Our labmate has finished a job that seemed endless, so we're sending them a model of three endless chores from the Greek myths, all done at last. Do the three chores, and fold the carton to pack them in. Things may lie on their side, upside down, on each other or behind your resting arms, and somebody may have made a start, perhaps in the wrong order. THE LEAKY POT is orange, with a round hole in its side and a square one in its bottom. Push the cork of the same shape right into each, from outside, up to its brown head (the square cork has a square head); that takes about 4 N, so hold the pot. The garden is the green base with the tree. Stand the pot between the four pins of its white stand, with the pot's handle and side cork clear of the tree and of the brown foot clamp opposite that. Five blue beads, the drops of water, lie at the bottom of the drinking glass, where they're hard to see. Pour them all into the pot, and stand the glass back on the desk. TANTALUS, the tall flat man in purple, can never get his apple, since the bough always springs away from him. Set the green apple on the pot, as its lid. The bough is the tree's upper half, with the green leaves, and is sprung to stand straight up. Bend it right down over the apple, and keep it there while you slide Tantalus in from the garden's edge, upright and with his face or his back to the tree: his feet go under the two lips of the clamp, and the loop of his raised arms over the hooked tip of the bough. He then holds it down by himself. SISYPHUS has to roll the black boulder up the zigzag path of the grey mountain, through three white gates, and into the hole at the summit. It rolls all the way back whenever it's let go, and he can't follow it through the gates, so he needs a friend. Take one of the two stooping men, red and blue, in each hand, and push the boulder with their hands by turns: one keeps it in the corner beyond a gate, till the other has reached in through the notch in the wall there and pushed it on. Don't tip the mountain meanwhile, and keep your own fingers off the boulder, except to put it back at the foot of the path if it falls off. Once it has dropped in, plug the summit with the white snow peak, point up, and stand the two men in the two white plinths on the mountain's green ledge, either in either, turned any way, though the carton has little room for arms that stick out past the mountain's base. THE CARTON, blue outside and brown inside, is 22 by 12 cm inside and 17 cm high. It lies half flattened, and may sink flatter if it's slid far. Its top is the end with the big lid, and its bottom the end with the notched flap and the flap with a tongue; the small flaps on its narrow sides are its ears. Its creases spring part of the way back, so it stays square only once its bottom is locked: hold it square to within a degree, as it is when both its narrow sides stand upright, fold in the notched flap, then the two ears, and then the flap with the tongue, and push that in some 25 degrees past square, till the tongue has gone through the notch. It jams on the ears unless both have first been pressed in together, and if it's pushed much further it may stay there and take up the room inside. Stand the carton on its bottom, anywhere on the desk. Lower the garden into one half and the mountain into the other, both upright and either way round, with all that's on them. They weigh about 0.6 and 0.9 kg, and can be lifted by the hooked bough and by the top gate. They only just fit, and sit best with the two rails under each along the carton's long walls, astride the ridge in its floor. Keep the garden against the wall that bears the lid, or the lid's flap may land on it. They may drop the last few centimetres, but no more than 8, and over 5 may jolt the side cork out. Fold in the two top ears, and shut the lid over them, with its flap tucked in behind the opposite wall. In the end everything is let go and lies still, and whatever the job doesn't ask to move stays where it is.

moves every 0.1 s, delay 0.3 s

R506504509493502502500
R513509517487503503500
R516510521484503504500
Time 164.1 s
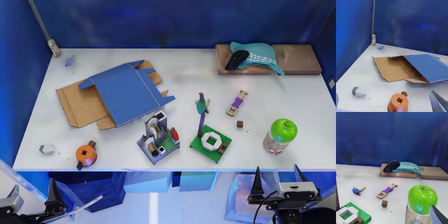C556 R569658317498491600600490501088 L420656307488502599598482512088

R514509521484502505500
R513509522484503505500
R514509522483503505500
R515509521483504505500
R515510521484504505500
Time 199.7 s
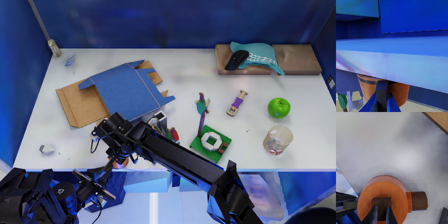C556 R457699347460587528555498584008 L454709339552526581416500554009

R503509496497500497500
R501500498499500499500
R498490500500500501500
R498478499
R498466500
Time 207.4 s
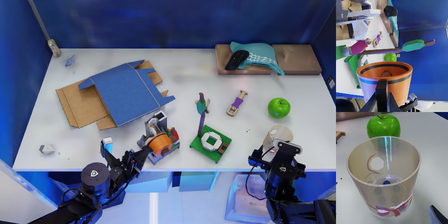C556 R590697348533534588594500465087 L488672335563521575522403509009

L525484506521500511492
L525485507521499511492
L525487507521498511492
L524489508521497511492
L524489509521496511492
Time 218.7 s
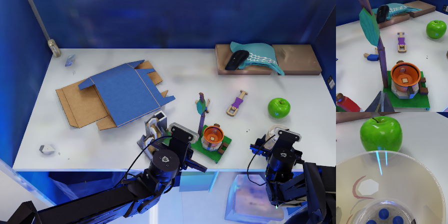C556 R595702361533533588594501465076 L517669345550531581585499447000

R501486500 L481489501493504507500
R502485501 L484492500494503506500
R502486502 L487495500495503505500
R502489502 L491498499497502503500
R501488502 L495500499
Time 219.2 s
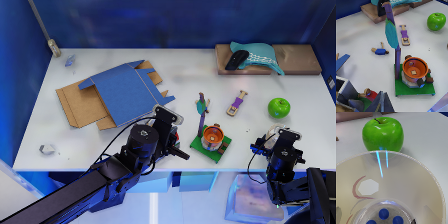C556 R595700361532535588594501466076 L507660347553543573581499442000

R501486502 L498501499
R502484502 L499501498
R502484502 L499501499
R501485501 L498501499
R501486502 L498501499
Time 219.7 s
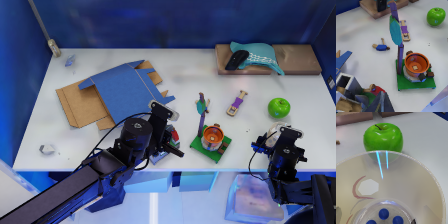C556 R595697361532535588594501466076 L505659347554546571580498440000

R502488502 L498501499
R502490502 L498501499
R501492502 L498501499
R501492502
R501492502
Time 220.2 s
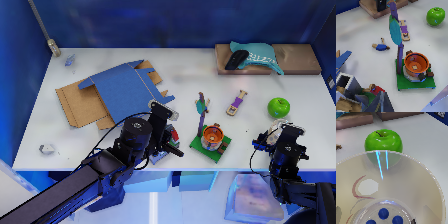C556 R595694361532536588594500466076 L505659347554546570580498440000

R501492502503501500490
R501492502
R501492502
R502492502
R502491502503501500490
R501492502
R501493502
R501495502
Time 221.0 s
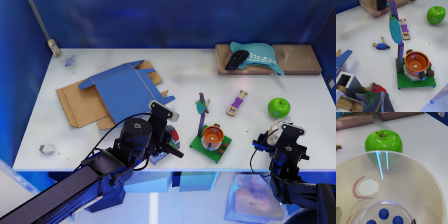C556 R595694360532536588594501466076 L504659346553547570580499440000

R502495501
R502495501
R501495501
R501495501
R501495501
R501495501
R501495501
R502495501
R502496501
R501497501
R501497501
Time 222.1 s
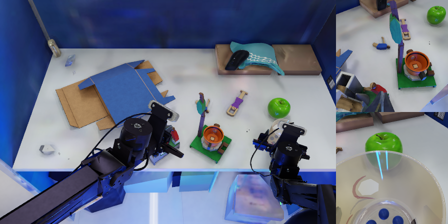C556 R595693361532535588594501465076 L504659346553547570580499440000

R501498501
R501498501
R492497502499494495490
R483496503496488491490
R477496503495484489490
R475499502494483489490
R476500502493483488490
R476500502493482488490
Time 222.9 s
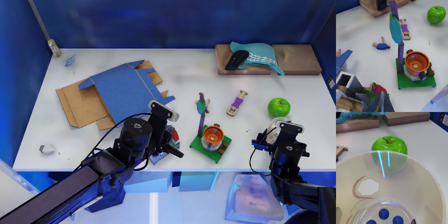C556 R592691361528534590596495473076 L504659346553547570580499440000

R475500502493482488490
R475499502493482488490
R475500502493482488490
R475500501493483488490
R475500501493483489490
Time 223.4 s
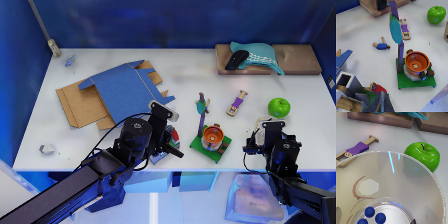C556 R582690362510538592597476500076 L504659346553547570580499440000

R475500501494482489490
R476500501494482488490
R478501501494484489490
R484500500495488492490
R487501499496490492490
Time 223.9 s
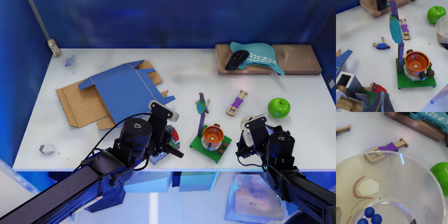C556 R571690363494546589588461526076 L504659346553547570580499440000

R488501499496492491490
R488500500497492490490
R492500500497494493490
R494500500497496489490
R493500500497496484490
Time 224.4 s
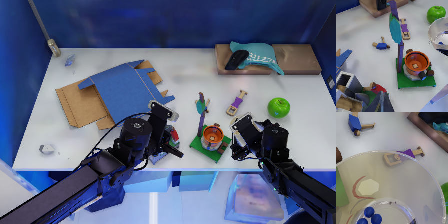C556 R564689363486552584576451543076 L504659346553547570580499440000

R495500499498497487490
R499501499498499486490
R499501499498500483490
R500499500498500480490
R499501500498500479490
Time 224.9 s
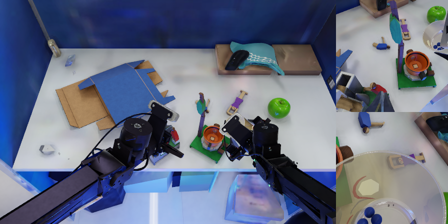C556 R561689363491556582563440548076 L504659346553547570580499440000

R502502499498500486490
R503502499498500493490
R502502500
R502501500
R502502499
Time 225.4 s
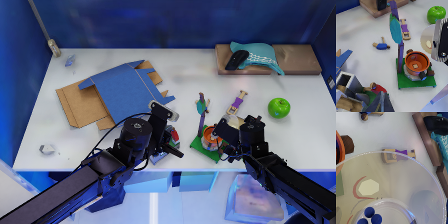C556 R560688363504557582547426549076 L504659346553547570580499440000

R502502499
R501502500
R501502500
R502501500
R501502499
R501502499
R501502499
R501502500
R501502500
R501501500
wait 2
R499500500499500493490
R497498500499501487490
R496498499499501484490
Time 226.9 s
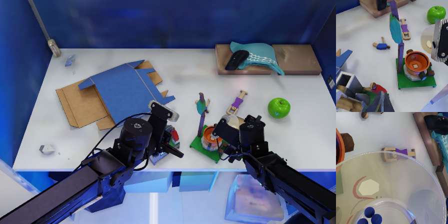C556 R560688363505557582545426549076 L504659346553547570580499440000

R497498499499501484490
R499498500498501483490
R499498500498501483490
R499498499498501484490
R499498499499501484490
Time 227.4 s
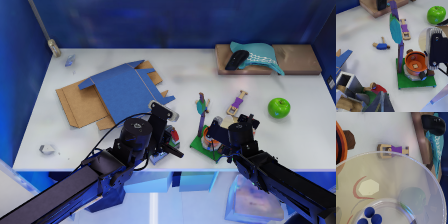C556 R558687363517555582531418549076 L504659346553547570580499440000

R500498499499501487490
R501497499499501490490
R501496500500502491490
R501498499499502491490
R501499499499501491490
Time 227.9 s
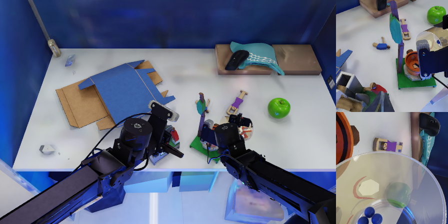C556 R557686363528551581512414550076 L504659346553547570580499440000

R501498499499501491490
R501498499499501492490
R501497500500501493490
R501498499500502493490
R501498499500502494490
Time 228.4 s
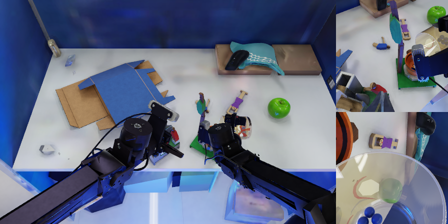C556 R556685363534548581502413550076 L504659346553547570580499440000

R501497500500501494490
R502497500500501494490
R501498499500502494490
R501498499500502494490
R501498499500501494490
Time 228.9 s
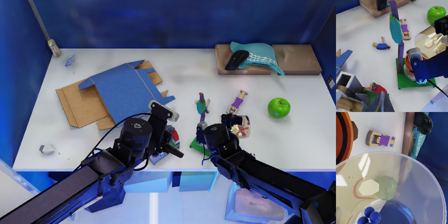C556 R555684363537545581495413550076 L504659346553547570580499440000

R502498499500501494490
R501497499500502493490
R501498499499502492490
R500497499499502490490
R500497499499502489490
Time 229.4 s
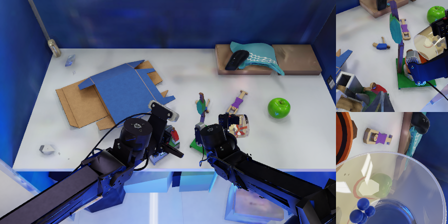C556 R554683363540542582489414550076 L504659346553547570580499440000

R500497499500502489490
R500496499500502490490
R500496499500502490490
R500496499500502489490
R501497498500502492490
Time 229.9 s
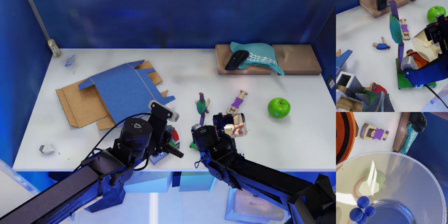C556 R553682363545537581478416550076 L504659346553547570580499440000

R503498498500502496490
R503498499
R503499499
R504499498
R504500498
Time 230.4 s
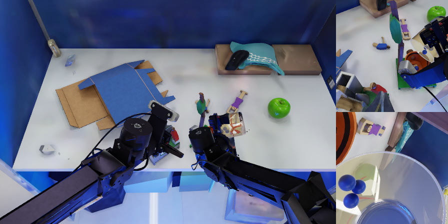C556 R552681363548532581471418550076 L504659346553547570580499440000

R504500498
R504500498
R503500498
R503500498
R503500498
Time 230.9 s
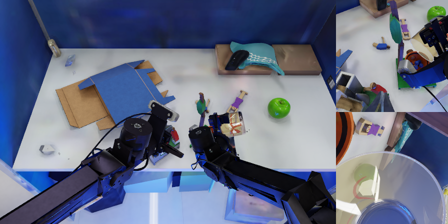C556 R551681363548532581471418549076 L504659346553547570580499440000

R503501498
R503501498
R503501498
R502501498
R502500498
R502501498
R502501499
